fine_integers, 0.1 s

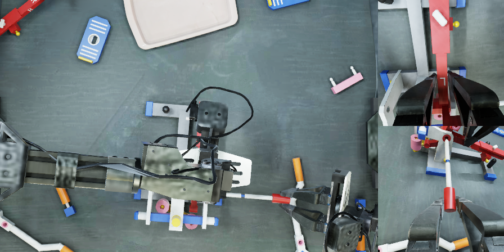R -108 -187 88, 16 87 -47, 97 -5 24, 15. L -45 -28 84, 8 0 -100, -7 -100 -1, 14. Camera 3 6 871, 3 -2 -100, 0 -100 2
-10784,-18665,8823,-15588,-17021,-11725,1461,-4487,-2815,8386,-31337,1148,-1248,1369

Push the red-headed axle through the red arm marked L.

-10812,-18656,8789,-15568,-17047,-11735,0,-4571,-2891,8580,-31423,1228,-1246,0
